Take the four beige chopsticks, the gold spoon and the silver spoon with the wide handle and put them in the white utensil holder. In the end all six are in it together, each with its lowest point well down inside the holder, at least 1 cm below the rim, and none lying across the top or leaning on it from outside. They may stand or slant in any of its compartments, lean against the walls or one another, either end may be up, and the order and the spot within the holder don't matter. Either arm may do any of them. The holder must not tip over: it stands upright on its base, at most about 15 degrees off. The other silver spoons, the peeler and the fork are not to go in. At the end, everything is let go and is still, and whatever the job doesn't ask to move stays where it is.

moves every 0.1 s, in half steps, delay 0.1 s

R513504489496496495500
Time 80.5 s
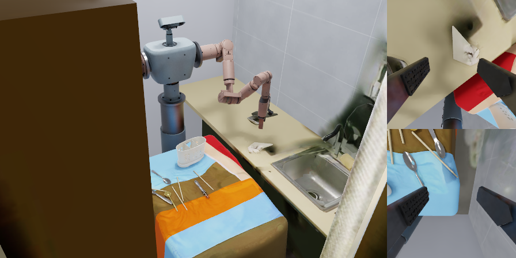C534 R427796601501600500412500453082e388763631 L612795696501600498467499406082e571763723

R531506480493490492500
R556520462483478480500
R578534446473468470500e461526522
R588550440464464465465e442542542
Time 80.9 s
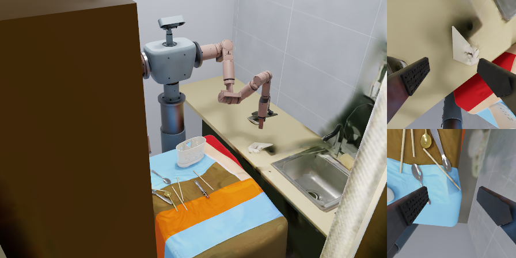C534 R435799593513599490418505444082e386766634 L612795696501600498467499406082e571763723

R590562437458460464465
R577574448460466468470
R564580459465472472480
R540566480481484485492
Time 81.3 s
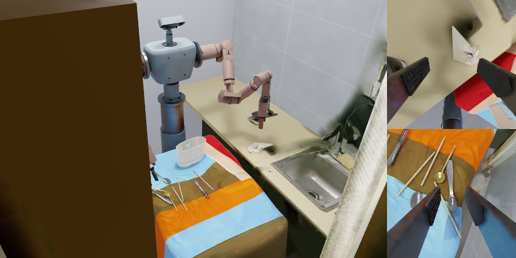C534 R453812579541585468437501422037e375775646 L612795696501600498467499406082e571763723

R516550499497496496500
R512522502
R512504504
R509496505
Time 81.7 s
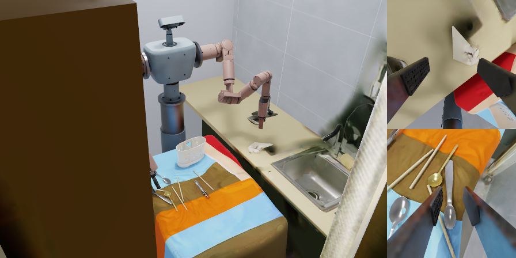C534 R455821577546582466440500420033e372779652 L612795696501600498467499406082e571763723

R507496504
R508498502
R505498503
R504498502
hold
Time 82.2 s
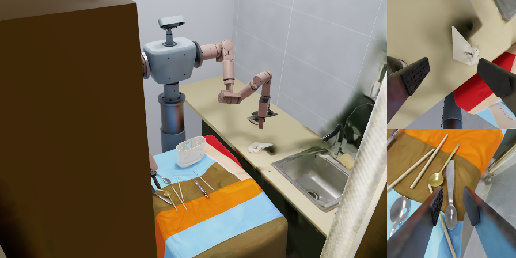C534 R455821578546582466440500420033e372780652 L612795696501600498467499406082e571763723

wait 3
R501510503
R501520503
R500528504
R500530504
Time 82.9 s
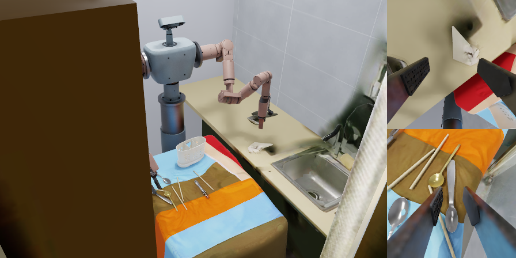C534 R456822578546582466441500420033e372780653 L612795696501600498467499406082e571763723

R500526504
R499518502
R499512502
R500510500
